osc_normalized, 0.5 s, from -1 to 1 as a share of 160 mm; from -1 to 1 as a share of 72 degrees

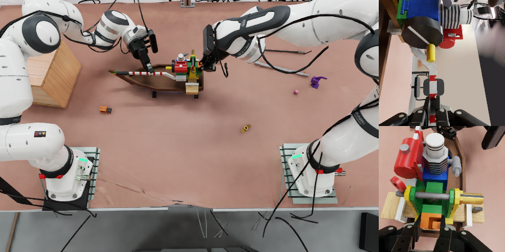R 410 -54 167, 2 57 -82, 100 -3 1, 29. L 378 165 178, -89 -46 2, 3 -1 100, 12. Camera -225 8 1027, 37 -1 -93, -2 -100 0

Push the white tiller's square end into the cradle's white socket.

[0.001, -0.002, 0.000, 0.000, 0.000, 0.000, 0.02, -0.006, 0.011, 0.004, 0.000, 0.005, -0.002, 1.00]
